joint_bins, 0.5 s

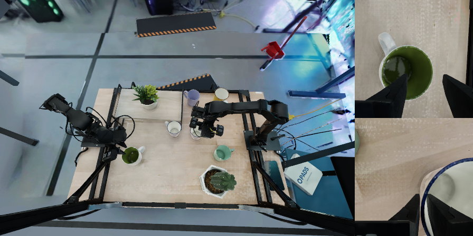R joints -11 101 72 -58 -14 -85, 27 -133 97, -22 9 -97, 28 96 2, 7. L joints -30 42 45 -59 0 -42, -102 292 184, -29 -46 -84, -92 -10 37, 36. Camera -253 20 932, 41 0 -91, 2 -100 0

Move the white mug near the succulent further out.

128 123 151 100 128 128 0 128 128 128 128 128 128 116
